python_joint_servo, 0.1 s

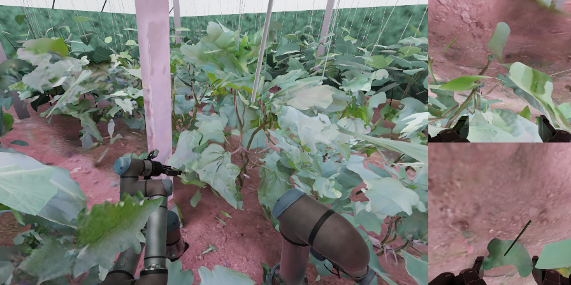R joints 70 -97 150 -154 -45 -37, 413 -181 128, 38 61 -69, -46 77 43, 63. L joints 130 -163 137 -111 -133 25, 149 435 420, 86 -17 -48, 13 98 -11, 88. Camera -542 -281 1079, 74 50 -45, 56 -83 0
right.servo_j([1.217, -1.699, 2.612, -2.680, -0.790, -0.641])
right.gripper.move(0.063)
left.servo_j([2.270, -2.852, 2.389, -1.942, -2.316, 0.437])
left.gripper.move(0.088)

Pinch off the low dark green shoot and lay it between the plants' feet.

right.servo_j([1.311, -1.639, 2.693, -2.765, -0.781, -0.675])
